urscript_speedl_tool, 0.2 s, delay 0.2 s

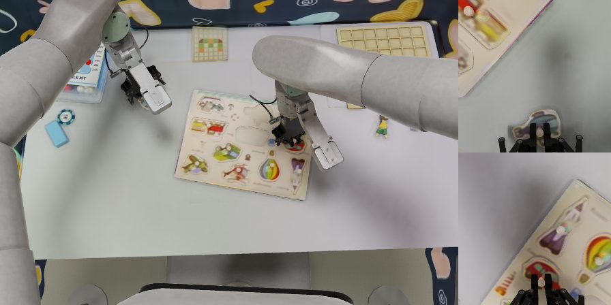R 134 816 263, 16 97 -19, -89 6 -45, 9. L -198 821 377, 10 98 -15, -81 0 -58, 9. Camera 839, -1 96 28, 100 1 0

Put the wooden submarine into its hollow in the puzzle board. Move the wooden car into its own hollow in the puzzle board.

speedl(in_tool([0.001, 0.002, 0.012, 0.00, 0.00, 0.00]), a=5) # right
rq_move(233) # right
speedl(in_tool([0.000, 0.000, 0.000, 0.00, 0.00, 0.00]), a=5) # left
rq_move(235) # left
